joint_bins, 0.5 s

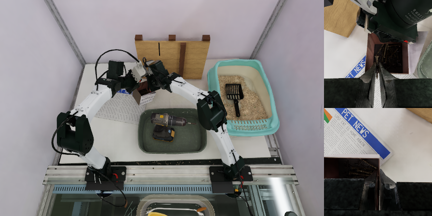R joints 39 133 115 -23 -5 14, 457 100 118, 52 55 -65, 54 -81 -24, 3. L joints -14 94 74 -23 24 39, 418 151 189, 56 -56 -61, -81 -53 -25, 5. Camera -177 -3 949, 51 3 -86, 0 -100 -3

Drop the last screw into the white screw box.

127 128 128 128 127 128 0 132 128 137 108 136 141 89
